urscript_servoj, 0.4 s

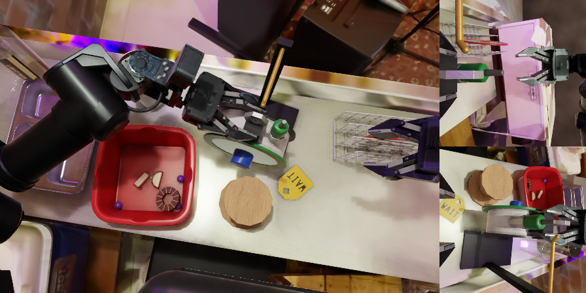R joints -45 -87 42 -134 -51 37 53, 340 -210 288, 5 64 -77, 100 -7 0, 51. L joints -26 42 -36 -117 35 25 -60, 360 -4 262, -17 -95 -28, -98 18 -2, 42. Camera 183 25 802, 22 4 -97, 17 -99 0
servoj([-0.7795, -1.5226, 0.7363, -2.3414, -0.8935, 0.6508, 0.9333]) # right
rq_move(133) # right
servoj([-0.4622, 0.7303, -0.6265, -2.0376, 0.6135, 0.4410, -1.0452]) # left
rq_move(155) # left

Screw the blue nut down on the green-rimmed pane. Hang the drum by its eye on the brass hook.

rq_move(131) # right
servoj([-0.5138, 0.6859, -0.6421, -1.9719, 0.6158, 0.4696, -1.0688]) # left
rq_move(255) # left
